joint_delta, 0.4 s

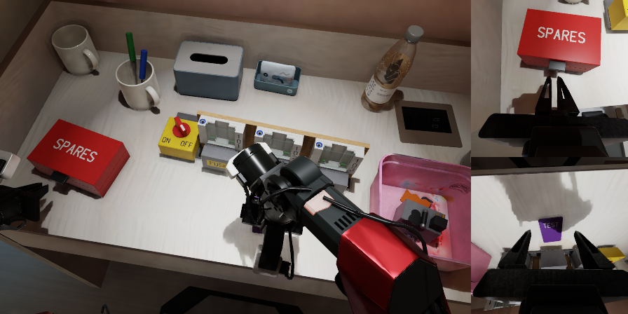R joints 48 132 -117 68 -1 -133, 282 -19 51, 14 9 -99, -2 100 9, 77. L joints 33 85 -30 0 -28 30, 256 428 68, 74 -3 -67, -5 -100 0, 8. Camera 46 -7 692, 49 10 -86, 21 -98 0

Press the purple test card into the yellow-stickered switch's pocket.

R489528465522520435499 L501500500500499501499
